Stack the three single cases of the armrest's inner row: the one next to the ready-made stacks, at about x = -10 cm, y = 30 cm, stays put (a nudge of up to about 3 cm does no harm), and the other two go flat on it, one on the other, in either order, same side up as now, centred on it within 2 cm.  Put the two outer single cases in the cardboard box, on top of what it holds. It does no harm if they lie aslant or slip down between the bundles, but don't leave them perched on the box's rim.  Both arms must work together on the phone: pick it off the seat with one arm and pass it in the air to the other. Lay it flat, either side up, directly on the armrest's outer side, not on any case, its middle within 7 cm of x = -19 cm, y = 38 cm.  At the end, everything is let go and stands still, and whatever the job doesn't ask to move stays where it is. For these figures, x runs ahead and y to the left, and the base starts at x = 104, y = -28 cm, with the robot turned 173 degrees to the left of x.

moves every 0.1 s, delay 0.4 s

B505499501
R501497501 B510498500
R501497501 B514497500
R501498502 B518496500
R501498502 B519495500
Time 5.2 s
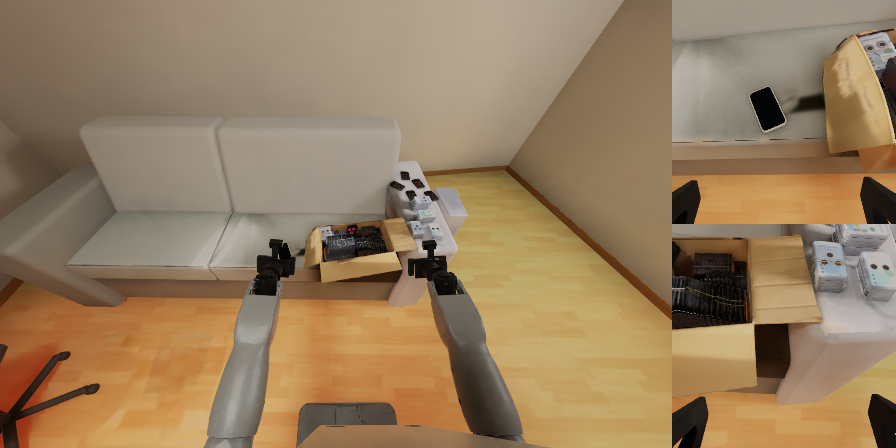C549 R587685365506561579599488501089e579655214 L446682365492559580599513500089e454655213 E500549

R501497501 B519495500
B520495500
B520495500
B520495500
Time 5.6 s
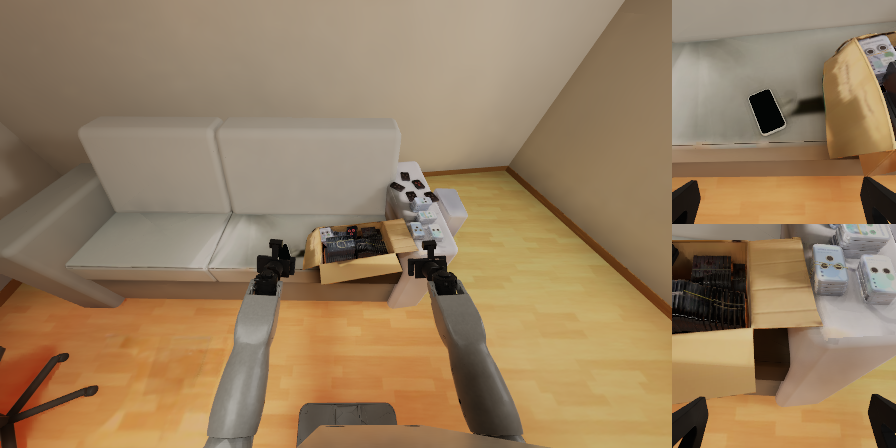C549 R587686363506561579599488501089e580656212 L446684363492559580599513500089e454656211 E500549

B519495500
B519494500
B519494500
B519494500
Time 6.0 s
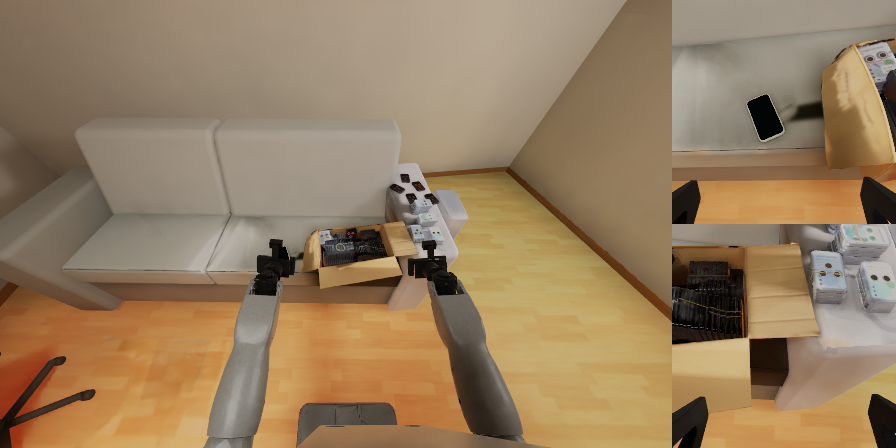C549 R591681365506561579599488501089e583651213 L450679365492559580599513500089e457651212 E500549

B520495500
B520495500
B520495500
B519495500
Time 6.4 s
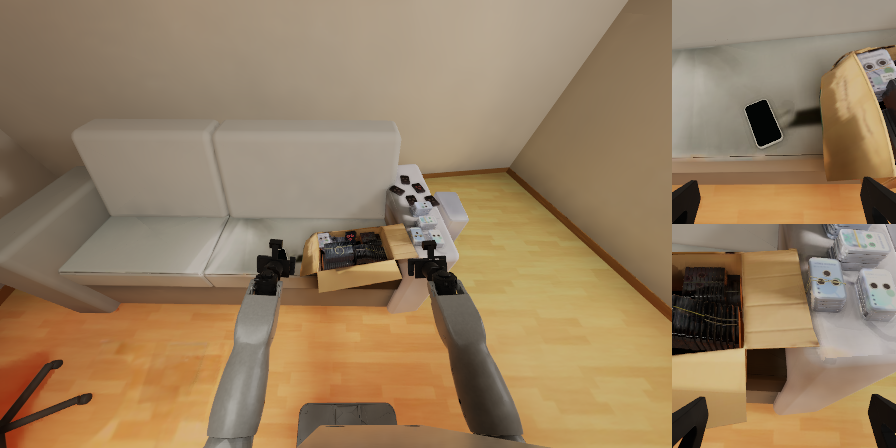C549 R588682367506561579599488501089e581652216 L447680367492559580599513500089e455652214 E500549

B519495501
B519495500
B519495500
B519495500
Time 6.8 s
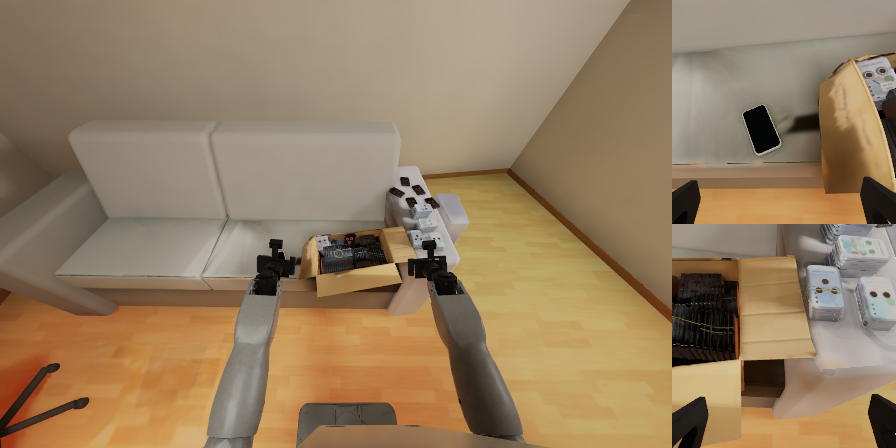C549 R591682366506561579599488501089e584651214 L450679365492559580599513500089e458651213 E500549

B519495500
B520495501
B520495500
B520495500
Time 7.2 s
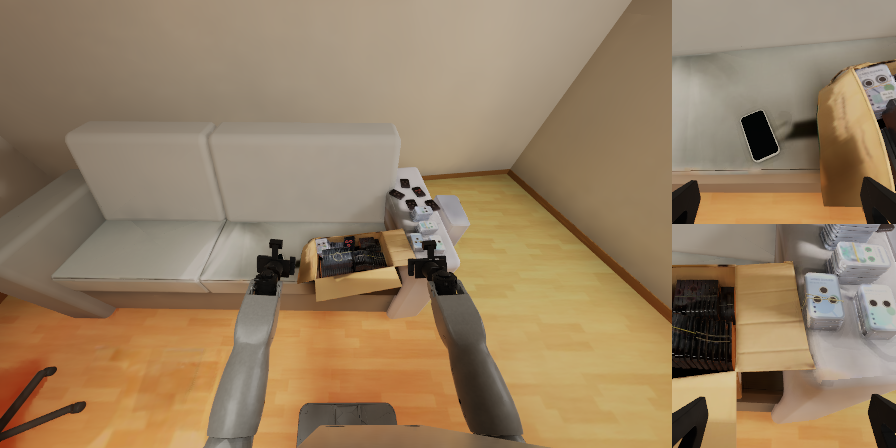C549 R584683366507561579599488500089e575653215 L443680367493559580599513499089e449653215 E500549

B520494500
B519494500
B519494500
B519495500
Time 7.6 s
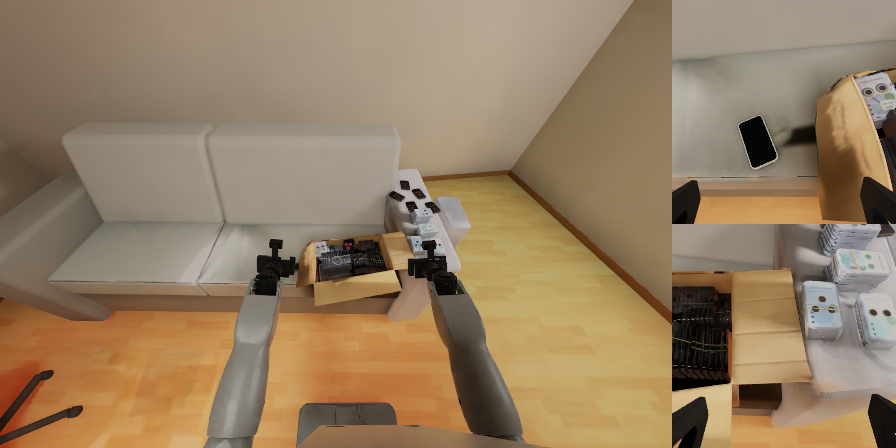C548 R585679367506561579599488501089e577649215 L444677367492559580599513500089e451649214 E500549

B519495501
B519495501
B519495500
B520495500
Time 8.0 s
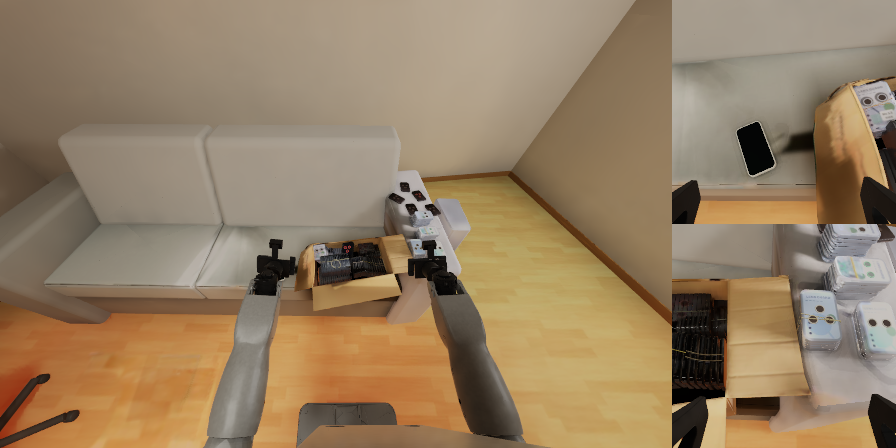C550 R584688358507561579599488500089e576658206 L444685359493559580599513499089e450658207 E500549

B520495500
B520495500
B520495501
B519495501
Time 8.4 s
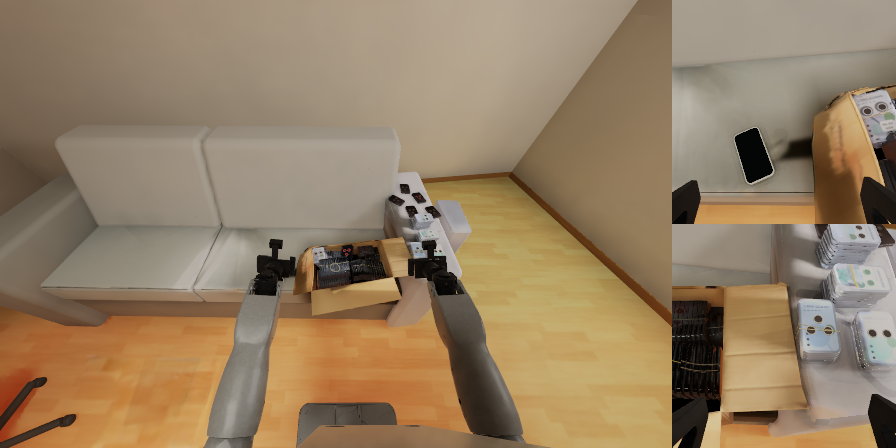C549 R586686360506561579599488502089e579656208 L445684359492559580599513500089e453656207 E500549

B519495500
B519495500
B519495500
B519494500
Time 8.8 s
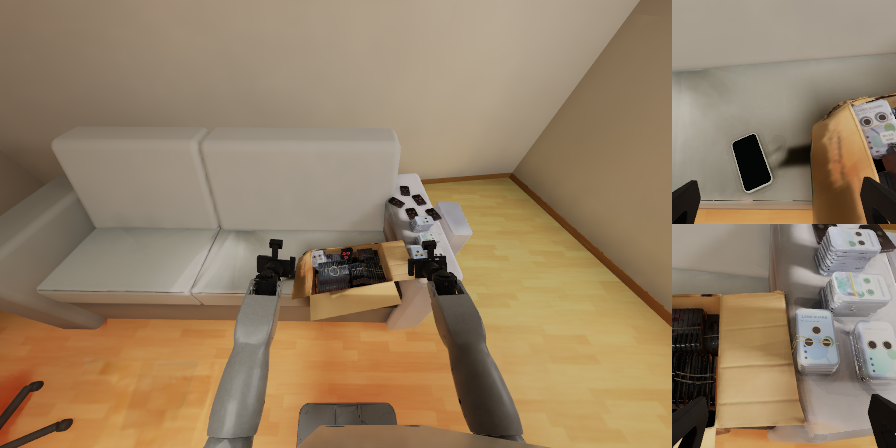C549 R587685364506561579599488502089e581655212 L447682363492559580599513500089e455655211 E500549

B519494500
B520494500
B520495501
B520495501
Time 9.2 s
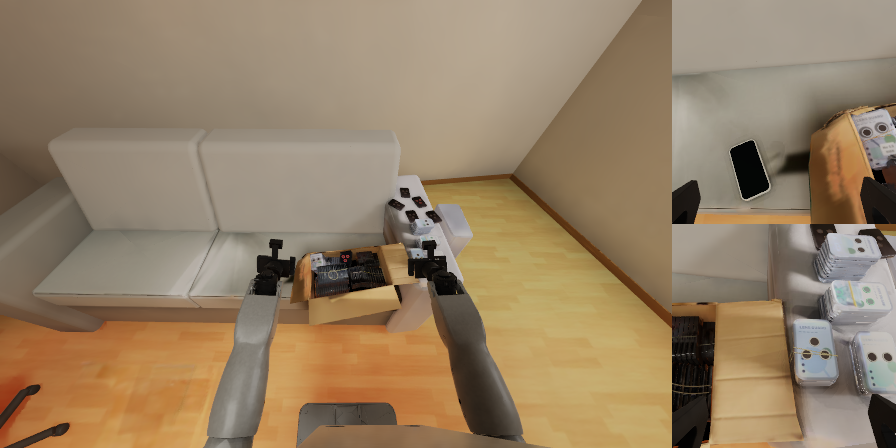C549 R584681369507561579599488500089e575651217 L443679370493559580599513499089e450651217 E500549

B520495500
B519495500
B519495501
B519495500
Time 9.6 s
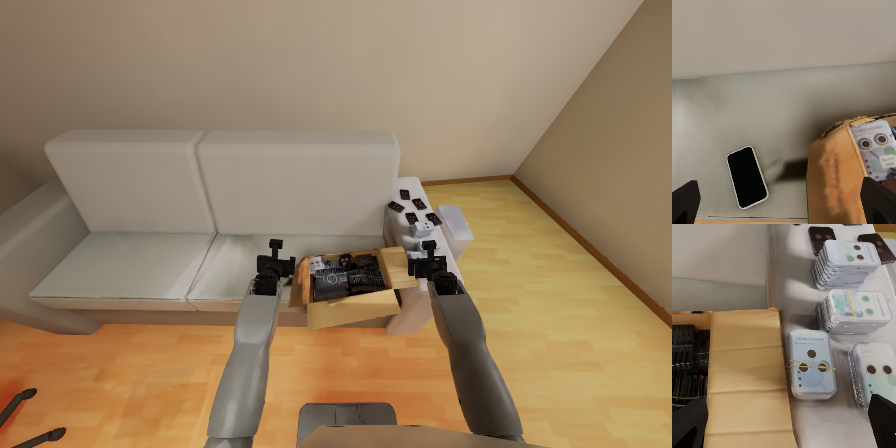C549 R586686367506561579599488501089e578655216 L445683368492559580599513500089e452655215 E500549

B519495500
B519495500
B519495500
B519495501
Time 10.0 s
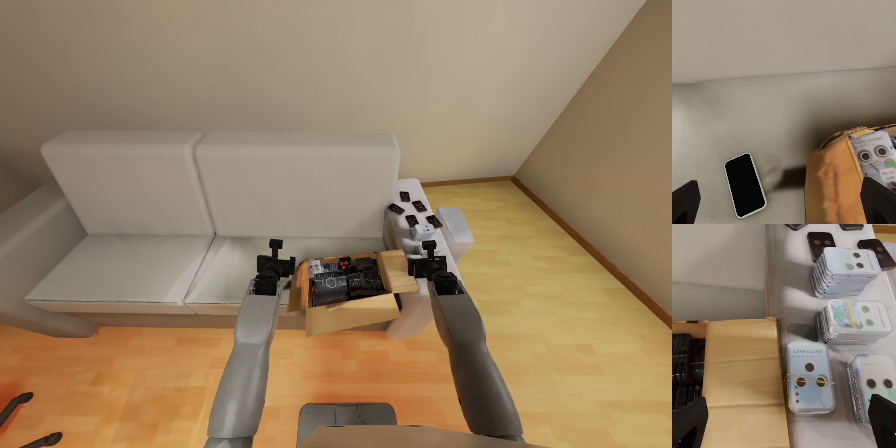C549 R585683364506561579599488501089e578652212 L444680364492559580599513500089e452652211 E500549

B520495501
B520495500
B520494500
B520494500
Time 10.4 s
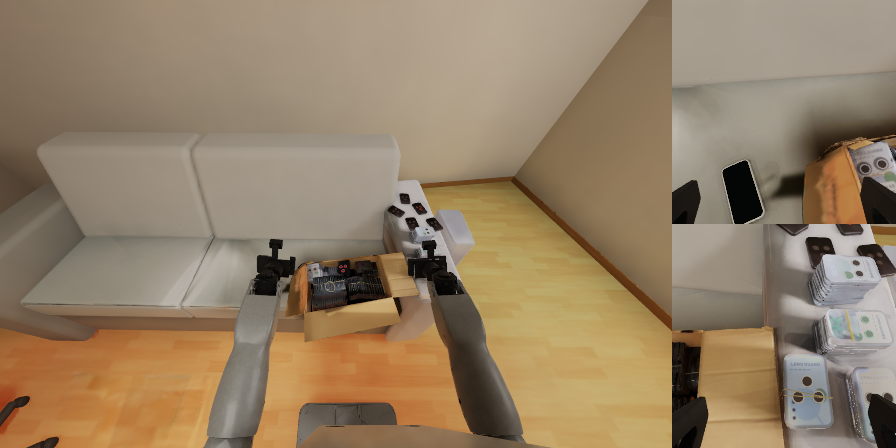C549 R584684365506561579599488501089e576654214 L443681365492559580599513500089e451654213 E500549

B519494500
B519495500
B519495501
B519495501
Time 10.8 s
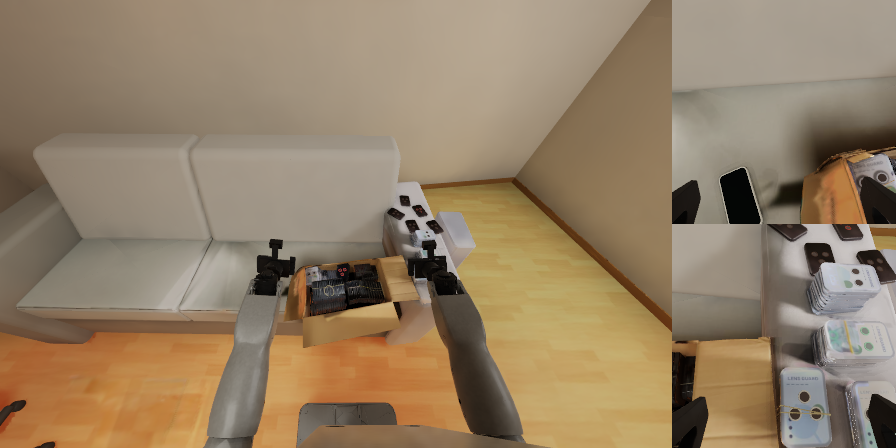C549 R584684361507561579599488500089e575654209 L443681362493559580599513499089e449654209 E500549

B519495500
B520495500
B520495500
B520495500
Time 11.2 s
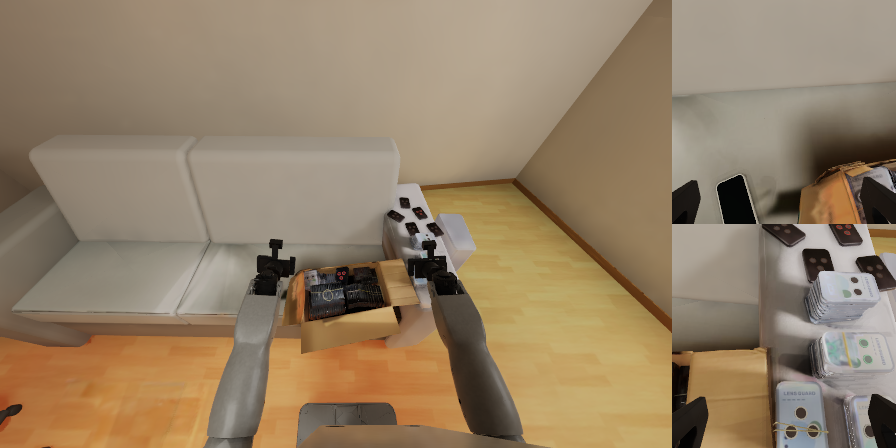C549 R586686361507561579599488501089e578656209 L446683361493559580599513500089e452655209 E500549

B520495500
B519495501
B519495501
B519495500
